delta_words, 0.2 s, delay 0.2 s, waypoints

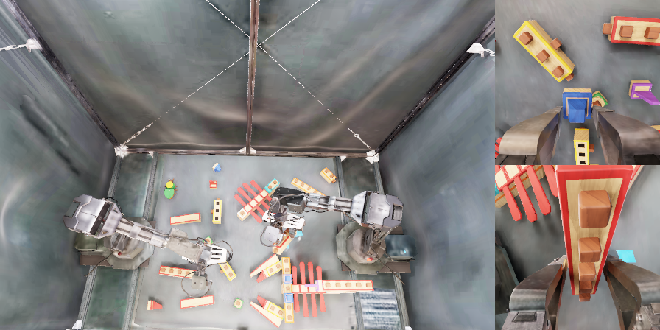R 174 1115 233, 23 86 -45, -84 40 35, 31. L -110 1126 174, 9 99 12, -99 8 8, 30. Camera 1235, 2 90 43, 100 -2 0

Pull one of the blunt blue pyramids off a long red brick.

R right 2 down 4 tipnear 1 close 31 L left 43 down 69 near 1 tipnear 4 ccw 2 tipleft 3 close 30
